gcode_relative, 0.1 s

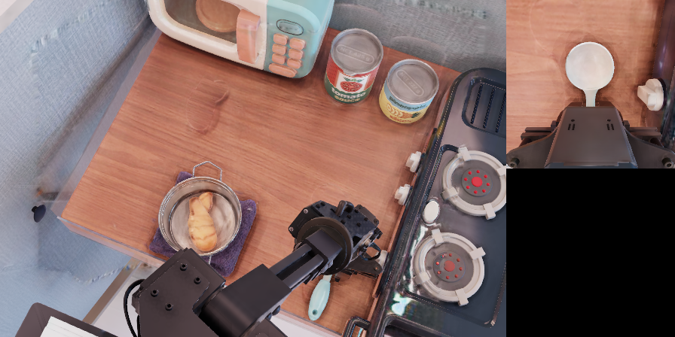R 258 -92 15, 1 0 -100, 2 -100 0, 15. Camera 63 -71 767, 34 14 -93, 38 -92 0

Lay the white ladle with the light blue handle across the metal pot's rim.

G91 G1 X0.0 Y0.0 Z0.0 A-0.3 B0.0 C0.0 S0.0
